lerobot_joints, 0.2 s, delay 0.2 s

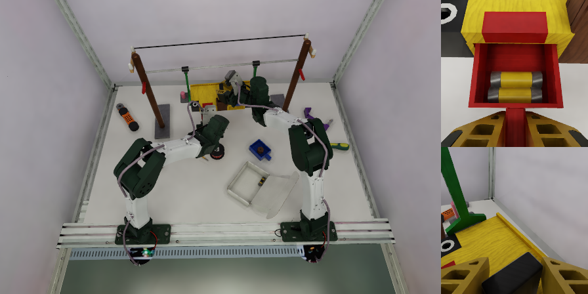R joints 22 121 86 26 -32 -12, 525 7 209, 56 81 -14, 83 -55 12, 37. L joints -42 109 68 -1 -39 -29, 425 58 110, 85 7 -52, 8 -100 0, 13. Camera -172 10 950, 50 0 -87, -1 -100 -1
{"right_j1.pos": 22.5, "right_j2.pos": 121.3, "right_j3.pos": 86.3, "right_j4.pos": 26.0, "right_j5.pos": -32.4, "right_j6.pos": -11.9, "right_grip.pos": 40, "left_j1.pos": -42.3, "left_j2.pos": 108.7, "left_j3.pos": 67.6, "left_j4.pos": -0.8, "left_j5.pos": -38.6, "left_j6.pos": -29.3, "left_grip.pos": 14}

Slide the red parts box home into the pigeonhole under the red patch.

{"right_j1.pos": 22.1, "right_j2.pos": 121.8, "right_j3.pos": 85.8, "right_j4.pos": 28.2, "right_j5.pos": -33.1, "right_j6.pos": -12.7, "right_grip.pos": 0, "left_j1.pos": -41.0, "left_j2.pos": 109.9, "left_j3.pos": 69.5, "left_j4.pos": -0.9, "left_j5.pos": -37.6, "left_j6.pos": -28.2, "left_grip.pos": 0}
